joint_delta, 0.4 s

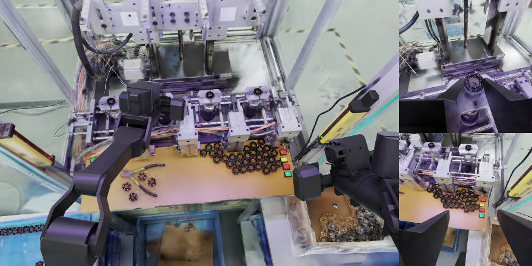R joints -7 66 58 -41 -10 -11, 319 -261 308, 64 9 -76, 14 -99 0, 59. L joints -14 134 93 12 0 0, 617 98 180, 84 -21 -49, -24 -97 0, 21. Camera 149 22 832, 45 -5 -89, -9 -100 1

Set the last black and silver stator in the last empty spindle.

R500500500500500500501 L500522494539501499494
